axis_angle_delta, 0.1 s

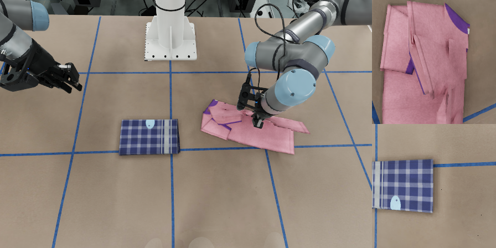R 462 -316 252, 0 30 -95, -1 -95 -30, 37. L 518 307 146, -26 9 -96, -91 31 27, 12. Camera 851 -5 809, -41 7 -91, 5 100 5

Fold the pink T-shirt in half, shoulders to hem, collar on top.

right position: 0.0 0.0 0.0; gripper: 3.7
left position: 0.4 0.0 0.0; rotation: -0.28 0.96 0.04 0.7; gripper: 0.0
